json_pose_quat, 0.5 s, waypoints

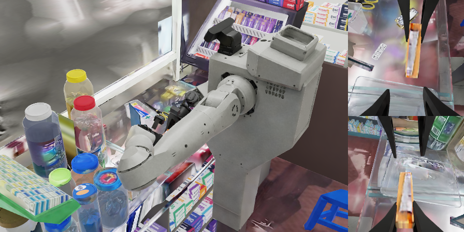R 338 95 152, 8 87 -49, 99 0 17, 17. L 341 184 164, 20 -71 -68, -98 -9 -19, 39. Camera -562 1294 1275, 48 -67 -56, -81 -58 0
{"right": {"position": [0.338, 0.095, 0.152], "rotation": [0.303, -0.579, -0.640, -0.405], "gripper": 0.017}, "left": {"position": [0.341, 0.184, 0.164], "rotation": [0.200, 0.651, -0.645, 0.348], "gripper": 0.039}}

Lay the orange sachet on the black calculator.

{"right": {"position": [0.396, 0.045, 0.148], "rotation": [0.207, -0.702, -0.462, -0.501], "gripper": 0.000}, "left": {"position": [0.321, 0.246, 0.158], "rotation": [0.125, 0.801, -0.415, 0.413], "gripper": 0.040}}
